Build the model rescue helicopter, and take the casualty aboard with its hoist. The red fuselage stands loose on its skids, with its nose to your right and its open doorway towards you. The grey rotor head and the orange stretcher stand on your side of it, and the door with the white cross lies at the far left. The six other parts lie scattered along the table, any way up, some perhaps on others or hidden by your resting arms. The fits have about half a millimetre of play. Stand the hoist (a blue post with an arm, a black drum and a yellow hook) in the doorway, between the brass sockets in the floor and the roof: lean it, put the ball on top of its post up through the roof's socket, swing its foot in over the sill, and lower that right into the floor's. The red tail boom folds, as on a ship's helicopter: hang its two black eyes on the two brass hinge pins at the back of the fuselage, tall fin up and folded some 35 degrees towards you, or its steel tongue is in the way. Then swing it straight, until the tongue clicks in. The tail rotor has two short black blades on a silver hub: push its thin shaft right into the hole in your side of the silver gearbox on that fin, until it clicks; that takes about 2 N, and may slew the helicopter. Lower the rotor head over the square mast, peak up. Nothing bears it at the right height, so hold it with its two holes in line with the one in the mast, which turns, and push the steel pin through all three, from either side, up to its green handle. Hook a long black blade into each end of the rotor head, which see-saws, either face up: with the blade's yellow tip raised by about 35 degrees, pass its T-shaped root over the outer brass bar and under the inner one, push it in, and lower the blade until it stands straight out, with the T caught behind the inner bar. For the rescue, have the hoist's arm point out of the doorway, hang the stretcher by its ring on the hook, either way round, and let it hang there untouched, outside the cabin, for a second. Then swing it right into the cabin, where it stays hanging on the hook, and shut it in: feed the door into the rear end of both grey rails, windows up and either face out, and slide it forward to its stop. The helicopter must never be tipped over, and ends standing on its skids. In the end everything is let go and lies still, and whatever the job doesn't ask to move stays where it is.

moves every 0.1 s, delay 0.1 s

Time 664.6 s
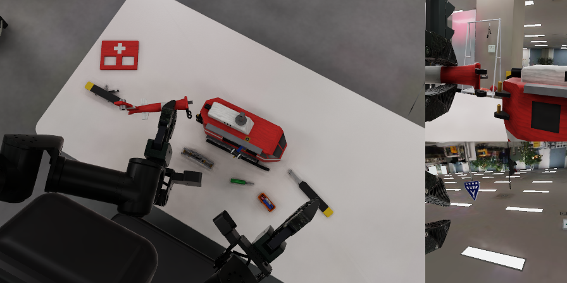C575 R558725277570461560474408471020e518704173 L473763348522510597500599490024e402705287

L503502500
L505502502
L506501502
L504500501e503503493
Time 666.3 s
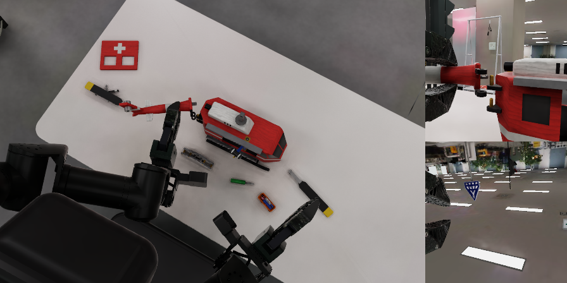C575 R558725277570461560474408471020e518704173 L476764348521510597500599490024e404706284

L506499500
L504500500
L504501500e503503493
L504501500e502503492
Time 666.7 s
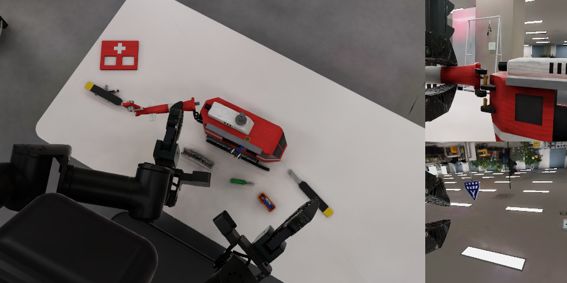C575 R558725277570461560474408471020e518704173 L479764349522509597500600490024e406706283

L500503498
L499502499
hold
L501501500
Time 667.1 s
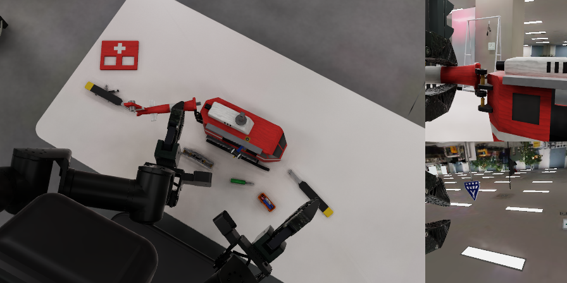C575 R558725277570461560474408471021e518704173 L479764348521510597500599490024e406707282

hold
L501501499
L500501500
hold
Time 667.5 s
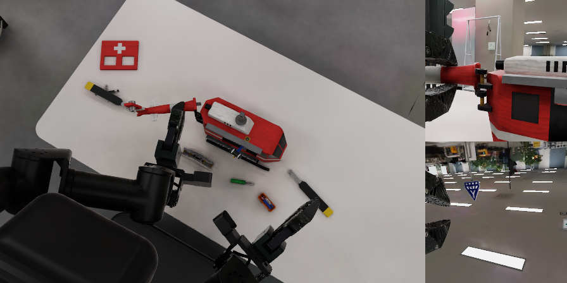C575 R558725277570461560474408471021e518704173 L479765348521510597500599490024e406707282

L500501500
hold
L500501500
L500502500
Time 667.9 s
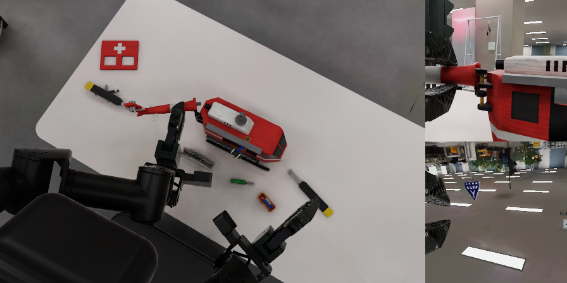C575 R558725277570461560474408471021e518704173 L479765348521510597500599490024e407707281

hold
L500502500
L500502500
L500503500
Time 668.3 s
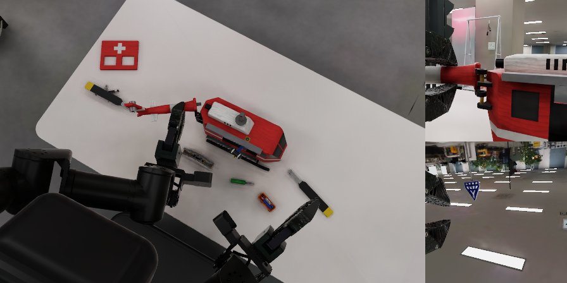C575 R558725277570461560474408471021e518704173 L479765348521510597500599490024e407707281

L499504499
L499503499
L500502500
hold
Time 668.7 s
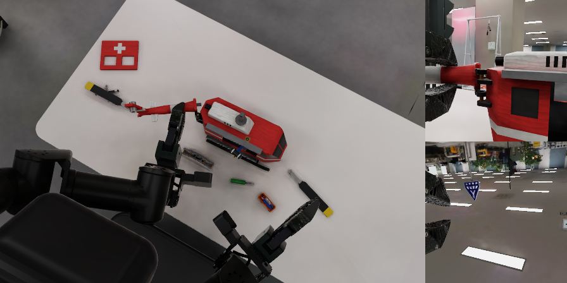C575 R558725277570461560474408471021e518704173 L479766348521510597500599490024e407707281

hold
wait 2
L499502500
L499502500501500499490
L500503500502501499490
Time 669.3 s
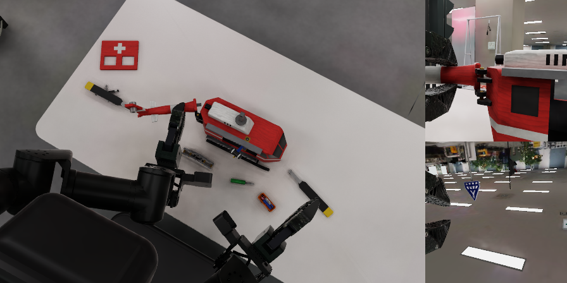C575 R558725277570461560474408471021e518704173 L479767348521510597501600490024e407707281

L500504500502502499490
L502503502501507499490
L504502503501511499490
L505501504500515500490
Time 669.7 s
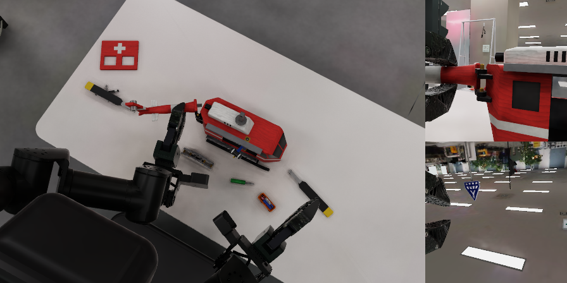C575 R558725277570461560474408471021e518704173 L480768349530507595501600492024e404706284

L506501505500517500490
L507500504500517500490
L506500504500516501490
L506500503500514501490
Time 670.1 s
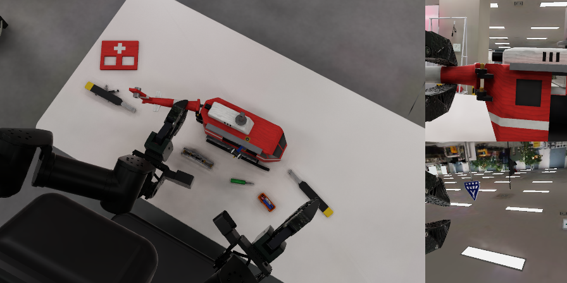C575 R558725277570461560474408471021e518704173 L482768351552507585499600492024e395702292

L505500502500513501490
L505501502499511500490
L504500502499510500490
L504500501500510500490
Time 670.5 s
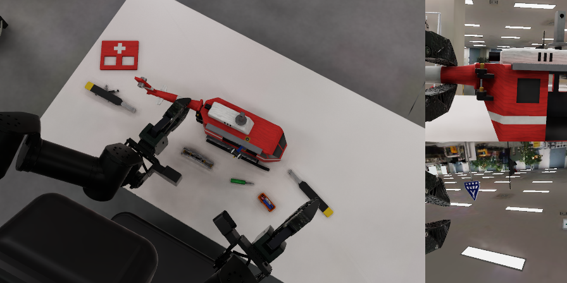C575 R558725277570461560474408471021e518704173 L484768352565508576498600492024e391697298

L504500501501510500490
L504500501500509501490
L504500501500509501490
L503500501500506500490
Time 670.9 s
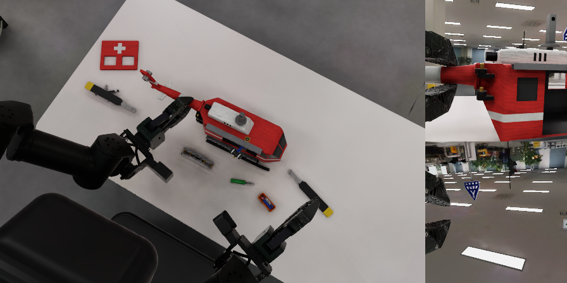C575 R558725277570461560474408471021e518704173 L486768352574508567496600493024e389694301

hold
L500500500
L499500499500498500490
Le497503495
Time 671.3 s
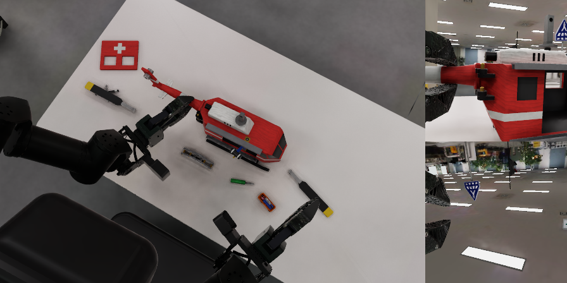C575 R558725277570461560474408471021e518704173 L486768353575507566496600493024e388694302

hold
hold
hold
L500500500499500500516
